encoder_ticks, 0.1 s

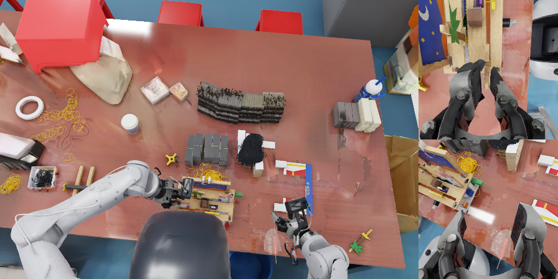R joints -113 -62 120 -131 -32 -18 58, 354 -295 251, 71 43 -56, 38 -90 -22, 64. L joints 26 -46 -17 -99 31 -41 -51, 380 78 188, -2 -50 -86, -100 4 -1, 6. Camera 58 -50 1396, 44 2 -90, 8 -100 1
761,1343,3412,558,1689,1838,2713,64,2342,1530,1851,924,2396,1579,1463,6

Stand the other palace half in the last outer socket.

761,1343,3412,558,1689,1838,2713,66,2347,1528,1852,927,2404,1579,1469,0
